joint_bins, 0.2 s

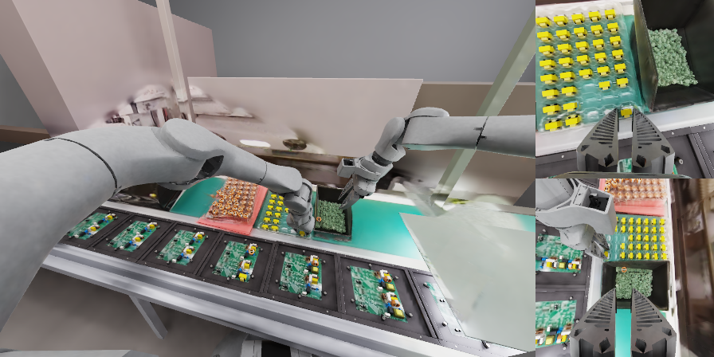R joints 30 -67 -106 -107 27 -43 49, 465 -273 202, 33 16 -93, 93 -20 30, 33. L joints -21 -1 126 -68 -143 20 35, 461 -126 45, 42 -19 -89, -41 -91 0, 32. Base. Camera -118 27 649, 87 0 -50, 0 -100 0

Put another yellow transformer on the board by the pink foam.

128 128 128 128 128 128 128 71 130 127 128 131 129 128 127 29 128 128 128
